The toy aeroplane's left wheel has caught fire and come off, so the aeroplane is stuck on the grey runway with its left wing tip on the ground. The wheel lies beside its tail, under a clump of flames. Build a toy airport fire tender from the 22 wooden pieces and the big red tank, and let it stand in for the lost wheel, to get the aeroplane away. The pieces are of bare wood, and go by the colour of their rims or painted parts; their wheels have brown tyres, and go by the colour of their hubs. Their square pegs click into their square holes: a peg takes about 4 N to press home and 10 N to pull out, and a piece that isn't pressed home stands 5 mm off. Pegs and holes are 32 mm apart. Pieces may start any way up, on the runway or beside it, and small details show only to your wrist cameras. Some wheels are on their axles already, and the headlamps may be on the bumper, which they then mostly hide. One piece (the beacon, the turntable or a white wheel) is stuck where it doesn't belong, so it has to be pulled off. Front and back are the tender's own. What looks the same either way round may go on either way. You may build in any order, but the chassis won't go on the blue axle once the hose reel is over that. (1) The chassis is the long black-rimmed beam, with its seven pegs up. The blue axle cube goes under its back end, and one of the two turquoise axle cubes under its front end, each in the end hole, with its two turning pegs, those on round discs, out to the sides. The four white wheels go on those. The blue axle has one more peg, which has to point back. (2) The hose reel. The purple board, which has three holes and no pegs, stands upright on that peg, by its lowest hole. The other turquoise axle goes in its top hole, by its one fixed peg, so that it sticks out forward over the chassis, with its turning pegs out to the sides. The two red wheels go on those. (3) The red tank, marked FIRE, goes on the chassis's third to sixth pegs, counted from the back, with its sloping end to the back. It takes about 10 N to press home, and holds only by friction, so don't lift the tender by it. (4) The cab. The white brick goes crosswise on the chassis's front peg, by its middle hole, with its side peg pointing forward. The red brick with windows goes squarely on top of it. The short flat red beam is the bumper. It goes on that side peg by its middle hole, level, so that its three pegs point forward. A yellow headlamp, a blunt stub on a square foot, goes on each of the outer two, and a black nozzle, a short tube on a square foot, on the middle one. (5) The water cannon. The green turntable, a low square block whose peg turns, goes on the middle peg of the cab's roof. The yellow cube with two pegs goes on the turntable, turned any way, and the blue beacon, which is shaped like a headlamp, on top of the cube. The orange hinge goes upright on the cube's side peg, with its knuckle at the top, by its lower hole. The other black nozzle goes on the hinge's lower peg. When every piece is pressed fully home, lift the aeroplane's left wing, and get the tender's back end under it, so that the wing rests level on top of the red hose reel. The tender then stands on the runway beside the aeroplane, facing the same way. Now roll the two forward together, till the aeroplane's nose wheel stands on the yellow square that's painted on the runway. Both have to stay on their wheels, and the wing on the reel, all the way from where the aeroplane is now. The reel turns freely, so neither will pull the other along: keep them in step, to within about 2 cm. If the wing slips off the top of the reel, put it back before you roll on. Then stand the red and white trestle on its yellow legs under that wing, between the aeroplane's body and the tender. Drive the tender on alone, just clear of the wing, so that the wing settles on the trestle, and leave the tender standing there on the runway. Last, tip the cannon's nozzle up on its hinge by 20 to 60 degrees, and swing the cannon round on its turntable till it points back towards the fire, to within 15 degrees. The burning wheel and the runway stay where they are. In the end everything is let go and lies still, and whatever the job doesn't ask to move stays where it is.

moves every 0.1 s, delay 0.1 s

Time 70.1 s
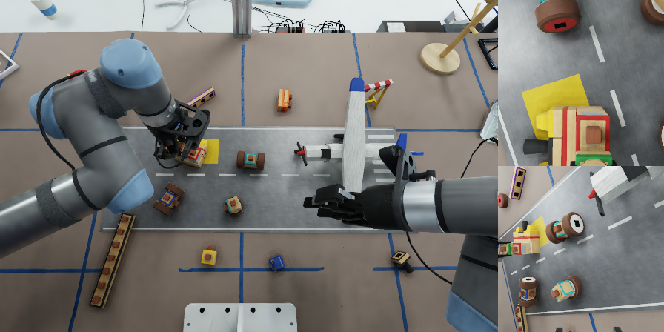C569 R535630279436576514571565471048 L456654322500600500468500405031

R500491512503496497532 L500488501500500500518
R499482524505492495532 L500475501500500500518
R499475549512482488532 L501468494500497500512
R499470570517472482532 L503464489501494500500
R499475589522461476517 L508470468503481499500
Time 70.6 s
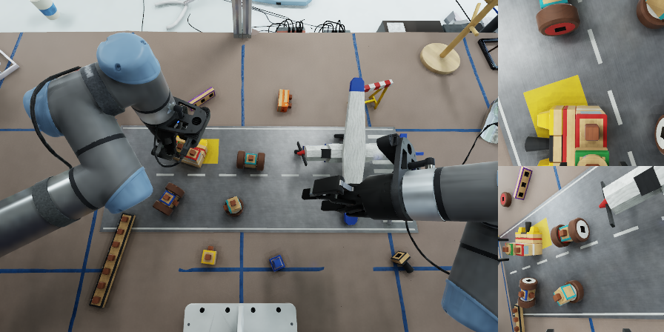C569 R534626286440579513577561482078 L456649321500600499468499405049

R499483602524453472500 L512477450505469499500
R499494609524446470500 L517490428506454497500
R499503612523441469500 L521499413508443496500
R500515612520438469500 L523507404509434494500
R500523613518436469500 L524513400509429493500
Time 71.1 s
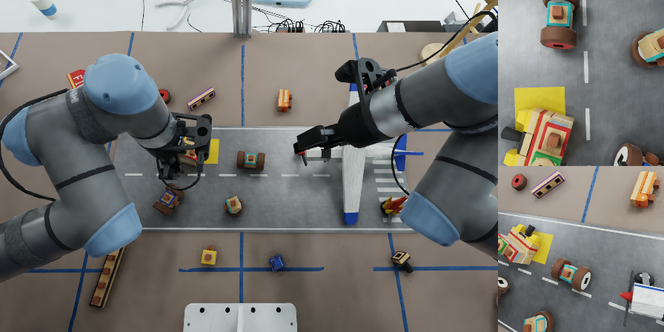C569 R533624316460591508586534538080 L462645303501600506509506401049

R500534613514435470500 L525518398509426490500
R499542614511434471500 L526522395509424489500
R499552611507436472500 L527526393509423487500
R499560608504438474500 L528528390509422485500
R500564596502447478500 L527527395509428485500
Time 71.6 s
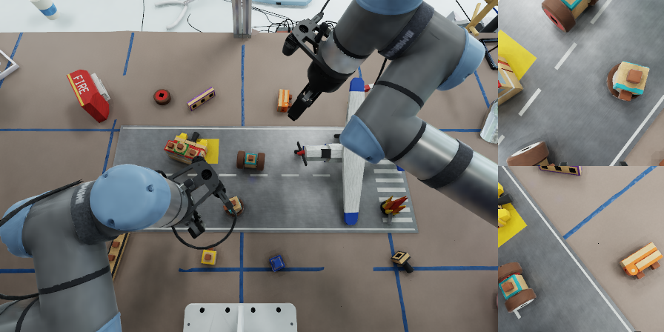C569 R533636347485599503552505585080 L469651275502599516571510430049

R500564583500456482500 L525526399508433484500
R501554563499468487500 L521521414507445486500
R501545547499477491500 L517516430505458489500
R501530530499486495500 L512510453504472492500
R501518518500492497500 L507505472502484495500
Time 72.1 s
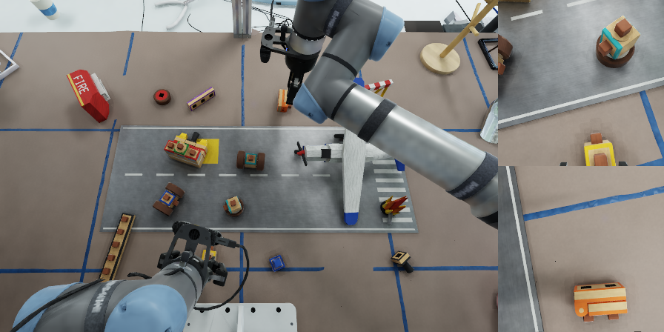C569 R533654368500600500516500599080 L475657250503597524598502480049

R500509510500496499500 L503503485501492497500
R500504505 L501501493500496499500
R499501503 L500500497
hold
hold
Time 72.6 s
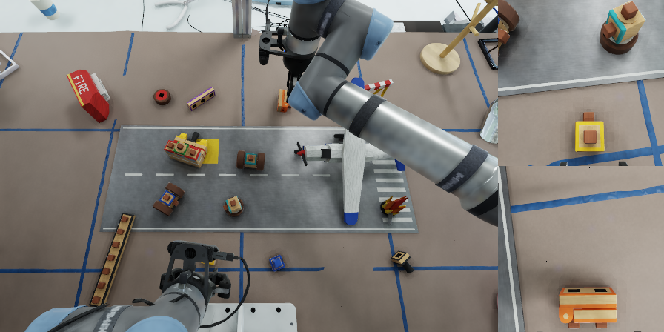C569 R533656370501600500513500599080 L476658246503597525599500487049

hold
hold
hold
R496509501 L500508506
R493518502 L501516513
R491528502 L501526517
